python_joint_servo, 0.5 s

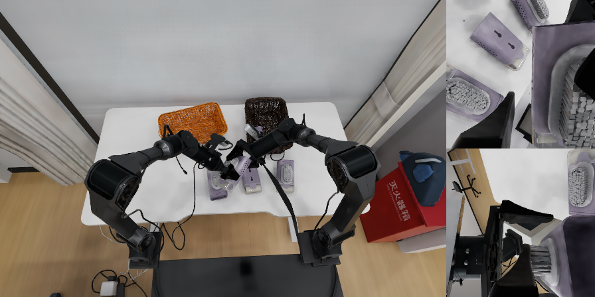R joints 19 103 -61 63 62 -13, 251 -12 223, -20 77 -61, -15 -64 -76, 66. L joints -32 94 -54 -52 48 46, 220 18 213, -10 -66 -74, -64 -52 56, 99. Camera -148 47 1014, 50 -2 -87, -1 -100 1
right.servo_j([0.335, 1.796, -1.061, 1.103, 1.085, -0.234])
right.gripper.move(0.066)
left.servo_j([-0.553, 1.638, -0.936, -0.905, 0.841, 0.798])
left.gripper.move(0.099)

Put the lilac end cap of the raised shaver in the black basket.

right.servo_j([0.335, 1.796, -1.061, 1.107, 1.083, -0.234])
right.gripper.move(0.025)
left.servo_j([-0.432, 1.466, -0.858, -0.850, 0.964, 0.804])
left.gripper.move(0.100)
